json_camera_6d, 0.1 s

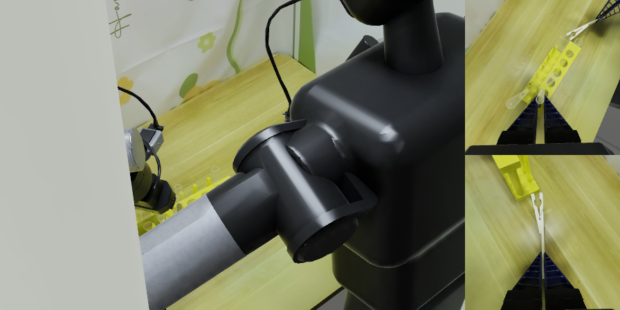R 154 20 1571, -50 63 60, -15 -75 65, 6. L -138 98 1402, 24 30 92, 94 18 -30, 13. Camera 1198, 0 -70 -72
{"right": {"position": [0.154, 0.020, 1.571], "rotation": [-0.853, -0.232, -0.468, -0.153, -0.745, 0.649], "gripper": 0.006}, "left": {"position": [-0.138, 0.098, 1.402], "rotation": [0.256, -0.937, 0.240, 0.937, 0.180, -0.298], "gripper": 0.013}}

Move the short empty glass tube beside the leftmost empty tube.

{"right": {"position": [0.158, 0.037, 1.553], "rotation": [-0.840, -0.192, -0.507, -0.218, -0.737, 0.640], "gripper": 0.000}, "left": {"position": [-0.135, 0.094, 1.398], "rotation": [0.266, -0.933, 0.241, 0.940, 0.196, -0.280], "gripper": 0.000}}
